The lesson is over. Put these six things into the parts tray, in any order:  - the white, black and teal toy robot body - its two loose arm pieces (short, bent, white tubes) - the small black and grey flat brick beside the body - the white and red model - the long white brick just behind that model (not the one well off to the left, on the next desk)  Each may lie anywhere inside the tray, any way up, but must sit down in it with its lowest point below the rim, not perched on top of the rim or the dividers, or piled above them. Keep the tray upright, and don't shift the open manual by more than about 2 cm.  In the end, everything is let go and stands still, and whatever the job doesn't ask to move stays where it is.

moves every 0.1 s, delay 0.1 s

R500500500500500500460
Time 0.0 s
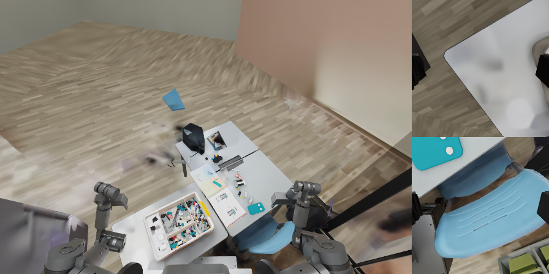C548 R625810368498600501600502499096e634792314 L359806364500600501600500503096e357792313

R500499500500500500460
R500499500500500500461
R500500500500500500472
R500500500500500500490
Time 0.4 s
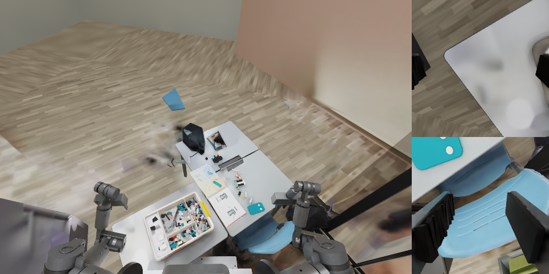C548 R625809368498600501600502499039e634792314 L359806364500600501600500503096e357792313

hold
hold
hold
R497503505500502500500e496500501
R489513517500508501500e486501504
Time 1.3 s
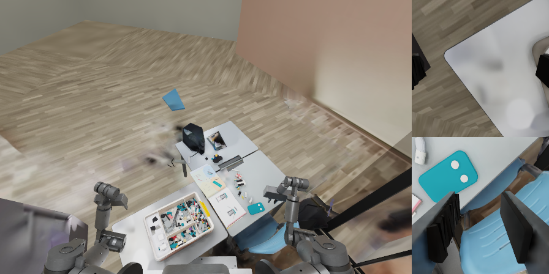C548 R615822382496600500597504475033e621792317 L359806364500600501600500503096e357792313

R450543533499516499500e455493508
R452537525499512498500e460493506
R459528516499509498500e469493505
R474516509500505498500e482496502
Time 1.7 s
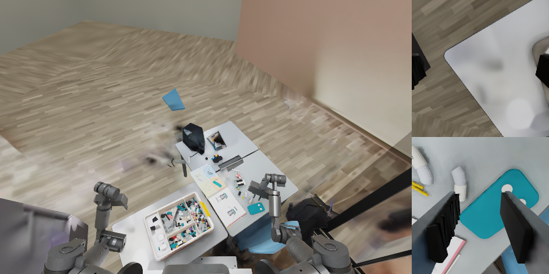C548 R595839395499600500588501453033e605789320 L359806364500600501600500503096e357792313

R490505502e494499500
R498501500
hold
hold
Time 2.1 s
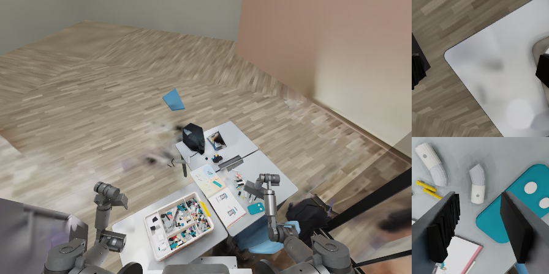C548 R591842397500600500587500451033e601788321 L359806364500600501600500503096e357792313

hold
R499514502e504502498
R499541504e511505496
R501545502500501500500e512505495
R502522499e506503497
R501504499
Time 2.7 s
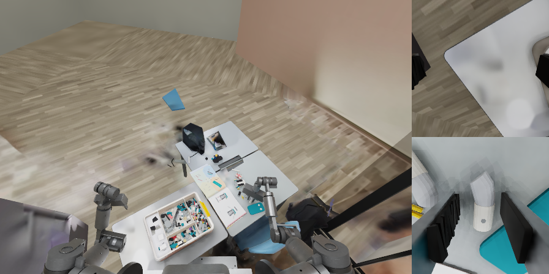C548 R590855398500600500587500450033e604790320 L359806364500600501600500503096e357792313

hold
hold
hold
R500500500500500500479
R500500500500500500479
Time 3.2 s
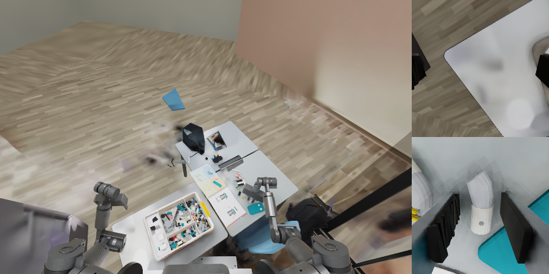C548 R590856398500600500587500450026e604790320 L359806364500600501600500503096e357792313

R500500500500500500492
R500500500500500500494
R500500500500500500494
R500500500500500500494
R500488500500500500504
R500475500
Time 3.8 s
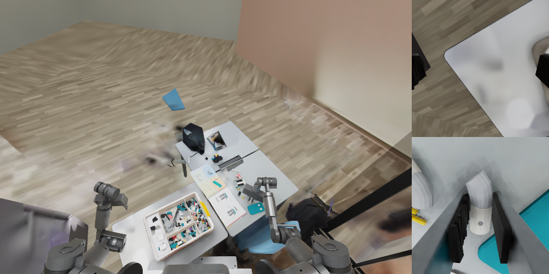C548 R590855398500600500587500450018e604790320 L359806364500600501600500503096e357792313

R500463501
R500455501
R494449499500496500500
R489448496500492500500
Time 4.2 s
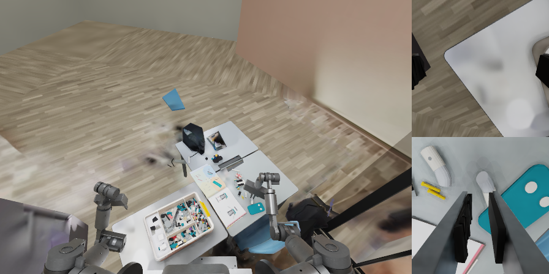C548 R590838397500600499587500451013e603788323 L359806364500600501600500503096e357792313

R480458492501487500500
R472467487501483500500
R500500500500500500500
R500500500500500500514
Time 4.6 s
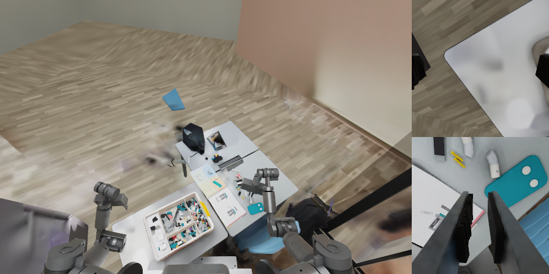C548 R583823394500600500594500465012e600785326 L359806364500600501600500503096e357792313

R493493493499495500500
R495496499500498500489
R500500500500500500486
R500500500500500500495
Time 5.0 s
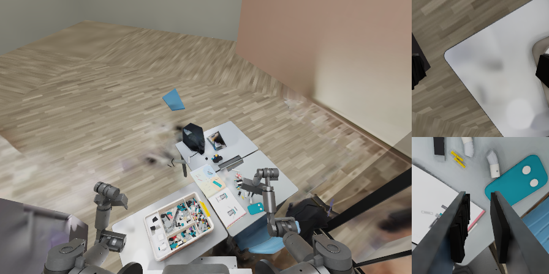C548 R582822393500600499594500467015e600785327 L359806364500600501600500503096e357792313

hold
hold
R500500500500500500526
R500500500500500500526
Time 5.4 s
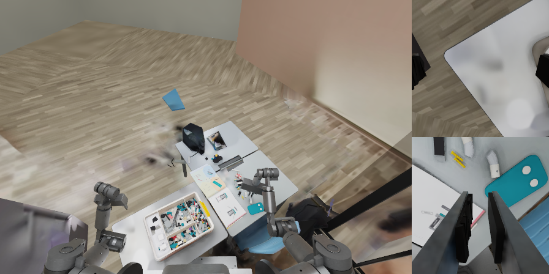C548 R582822393500600499594500467022e600785327 L359806364500600501600500503096e357792313

R500500500500500500506
hold
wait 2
R505515504501495500500e508504497
R515549510501487500500e524511490
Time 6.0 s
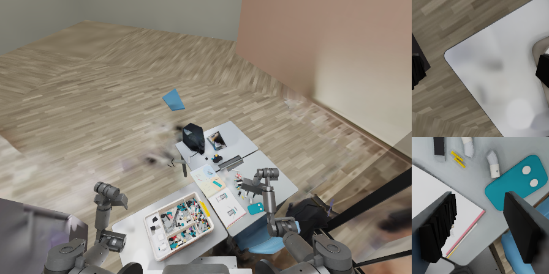C548 R582822393500600499594499467039e600785327 L359806364500600501600500503096e357792313

R525574509500483500500e535515486
R524561503499487500500e529511488
R513526498499495499500e513504495
R503505499
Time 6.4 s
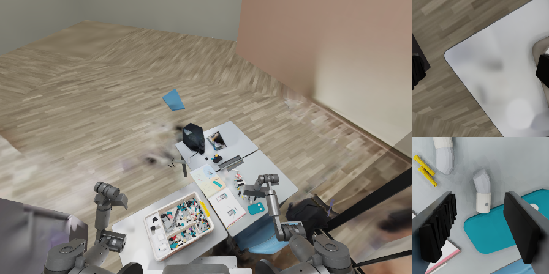C548 R590846397500600500599500487039e611790322 L359806364500600501600500503096e357792313

hold
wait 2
R500509500500499500500e502501499
R500527499500498500500e505503495
R500530498e505504495
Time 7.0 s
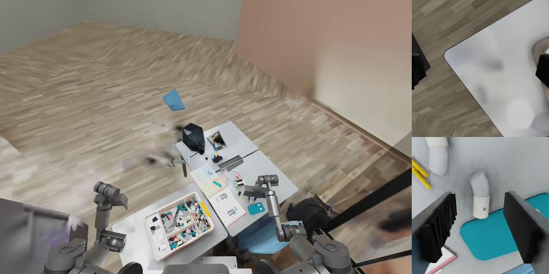C548 R590850397500600500599500488039e612790321 L359806364500600501600500503096e357792313

R500514498e502502498
R500503499
hold
hold
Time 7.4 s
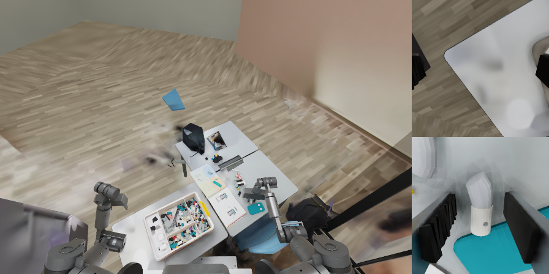C548 R590856396500600500599500489039e613791320 L359806364500600501600500503096e357792313

hold
R500500500500499500473
R500500500500499500473
R500500500500500500491
R500500500500500500494
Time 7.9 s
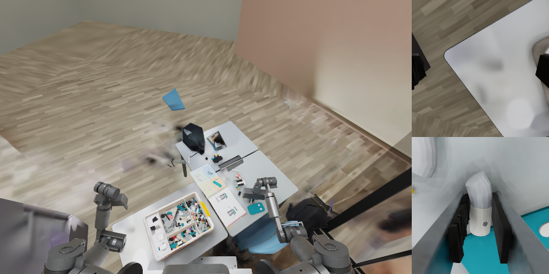C548 R590856396500600500599500490018e613791320 L359806364500600501600500503096e357792313

R500500500500500500494
R500500500500500500495
R500487500500500500505
R500475500
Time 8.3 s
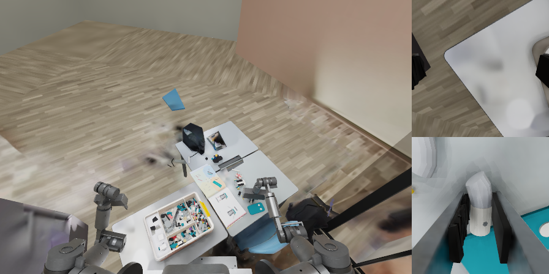C548 R590855396500600500599500490018e613791321 L359806364500600501600500503096e357792313

R494465498500496500500
R488458495500492500500
R479462492501487501500
R471468488501483501500
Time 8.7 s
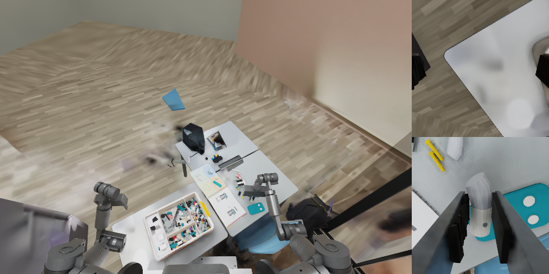C548 R587840394500600500600500499018e612789323 L359806364500600501600500503096e357792313

R482483492500490500500
R495496499
hold
hold
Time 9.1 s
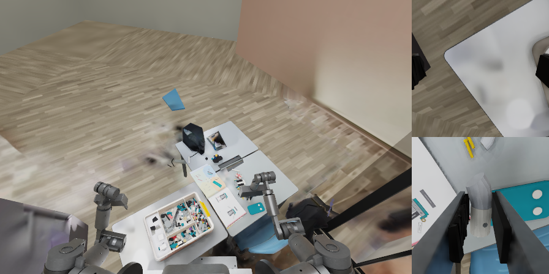C548 R581834391500600500599500510018e609788324 L359806364500600501600500503096e357792313

hold
R488501498500495500500e494499500
R456502490499483501500e479498500
R417502477498469502500e460495500
R389499464498458503500e446491498
R378494452499451503500e438486495
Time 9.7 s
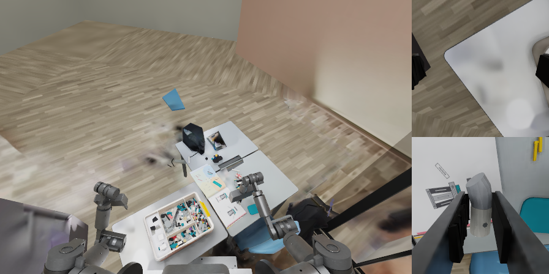C548 R555834384498600497590503544018e598787323 L359806364500600501600500503096e357792313

R379489443501448502500e435482491
R392485440502450500500e439479489
R412484443503456499500e447479488
R436487454503466499500e461483489
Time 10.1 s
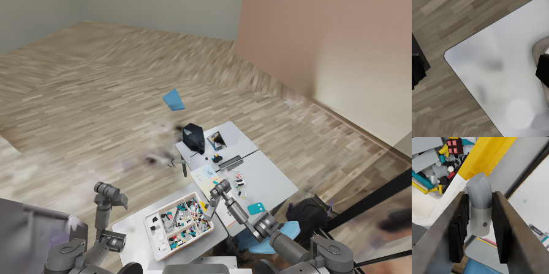C548 R508830359499600497535503593018e573780320 L359806364500600501600500503096e357792313

R463492472502480499500e477489493
R486496490501493500500e492496497
R498499498
hold
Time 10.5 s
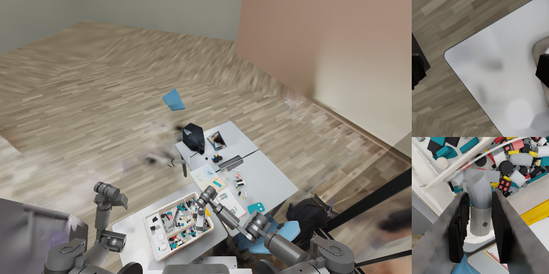C548 R495827349500600500511500599018e563775317 L359806364500600501600500503096e357792313

hold
hold
R500512502e502502498
R500537506e505507494
R503555508e506510492
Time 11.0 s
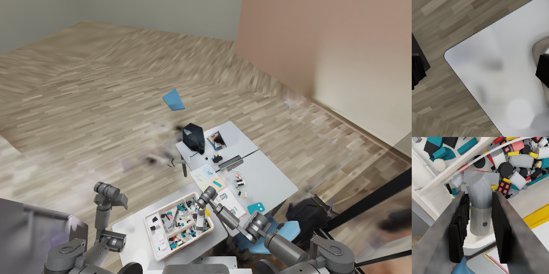C548 R494832350500600500511500599018e564776316 L359806364500600501600500503096e357792313

R505546504e506509493
R504520500e503504497
R502504500
hold
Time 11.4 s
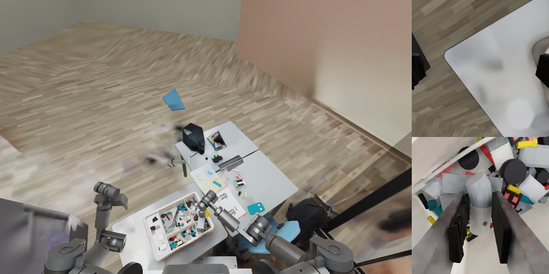C548 R496846352500600500511500599018e566779314 L359806364500600501600500503096e357792313

hold
hold
R500500500500500500515
R500500500500500500515
R500500500500500500505
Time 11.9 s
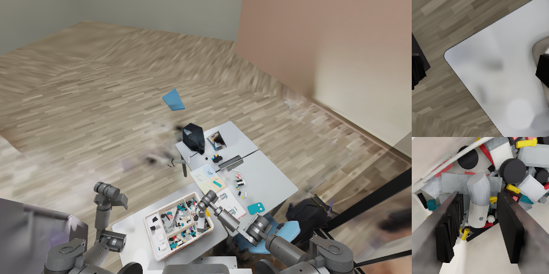C548 R496846352500600500511500599030e566779314 L359806364500600501600500503096e357792313

hold
hold
hold
R500487500
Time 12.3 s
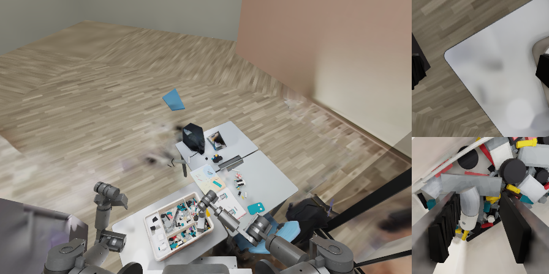C548 R496846352500600500511500599032e566779314 L359806364500600501600500503096e357792313

R500475500
R505465504501504500500
R510458508501508500500
R519462514500513501500
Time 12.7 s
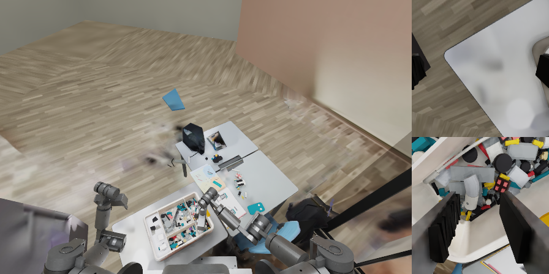C548 R497834353501600500515500599032e566778316 L359806364500600501600500503096e357792313

R526468519500517501500
R516483512500510500500
R503496504
hold
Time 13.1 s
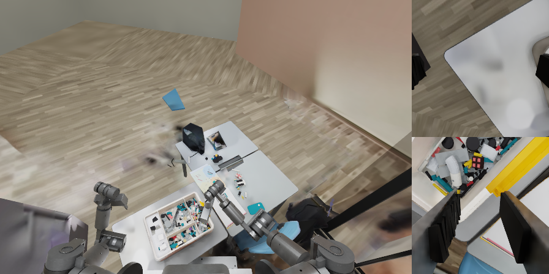C548 R505824358500600500531500595032e569777320 L359806364500600501600500503096e357792313

hold
hold
R506503507500505500500e504501502
R524512527499517500500e515504507
R550523551499531500500e528506514
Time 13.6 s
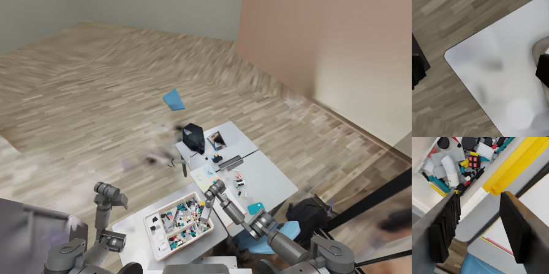C548 R505824359500600500534500594032e569777321 L359806364500600501600500503096e357792313

R574530567499542500500e541508518
R594534572498549500500e549507520
R608533570499553499500e553505519
R613529561500551499500e553503516
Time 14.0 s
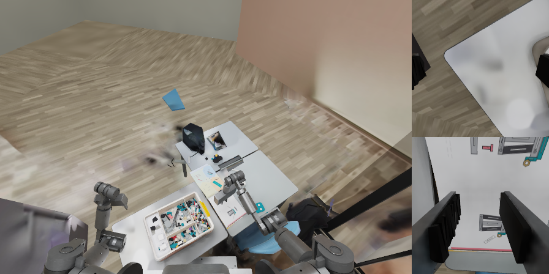C548 R535836386499600498581502558032e585780328 L359806364500600501600500503096e357792313

R606523549501544499500e549502513
R586516533501534499500e539500509
R554509518500521499500e524499505
R521503506500508500500e508499502
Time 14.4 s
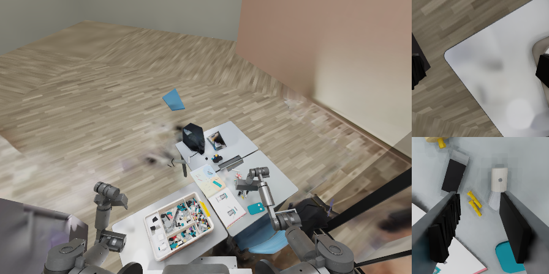C548 R580846409500600500600500493032e605781334 L359806364500600501600500503096e357792313

R504500501
hold
hold
hold
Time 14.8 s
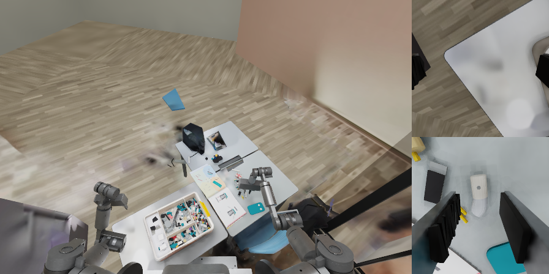C548 R583847410500600500599500488032e607781334 L359806364500600501600500503096e357792313

R499510501e500499501
R498527501e501500500
R499529500e502500500
R501514499e501500501
R501503499
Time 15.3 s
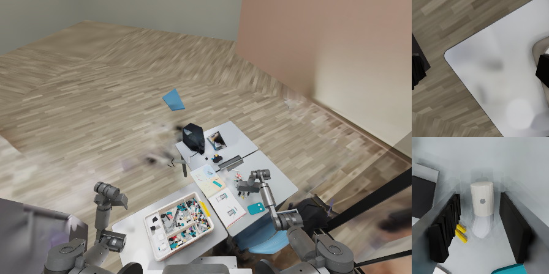C548 R582855410499600500599501489032e608781334 L359806364500600501600500503096e357792313

hold
hold
hold
R500500500500500500479
R500500500500500500479
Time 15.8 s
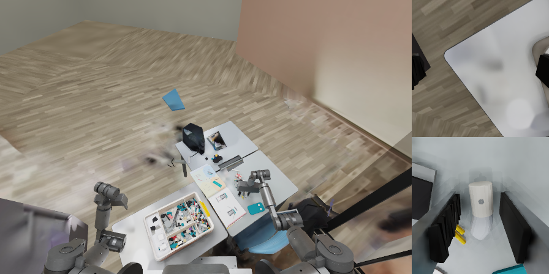C548 R582856410499600500599501488025e608781334 L359806364500600501600500503096e357792313

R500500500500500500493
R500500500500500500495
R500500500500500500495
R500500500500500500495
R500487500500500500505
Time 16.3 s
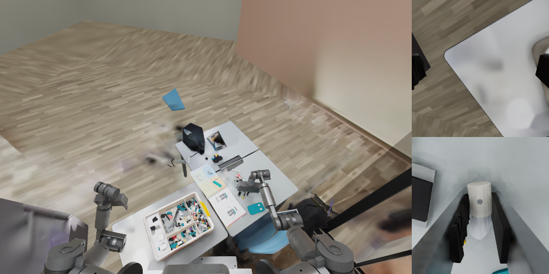C548 R582856410499600500599501488018e608781334 L359806364500600501600500503096e357792313

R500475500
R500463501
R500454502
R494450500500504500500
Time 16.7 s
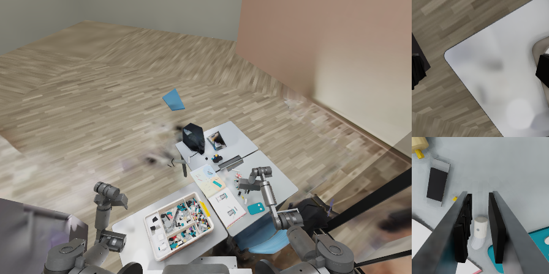C548 R582843410500600500599500489013e608780335 L359806364500600501600500503096e357792313

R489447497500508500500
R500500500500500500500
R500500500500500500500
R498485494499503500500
